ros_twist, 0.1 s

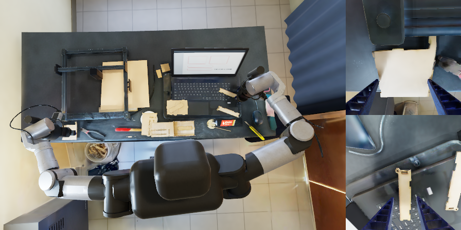R 351 -409 83, 0 0 -100, -88 48 0, 38. L 254 600 28, -1 0 -100, -10 -99 0, 82. Camera 175 -14 1234, 9 -1 -100, -13 -99 0

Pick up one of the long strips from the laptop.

right_twist: {linear: {x: 0.000, y: 0.000, z: 0.000}, angular: {x: 0.00, y: 0.00, z: 0.00}}
right_gripper: {position: 0.039}
left_twist: {linear: {x: -0.004, y: -0.005, z: -0.003}, angular: {x: 0.00, y: 0.00, z: 0.00}}
left_gripper: {position: 0.041}
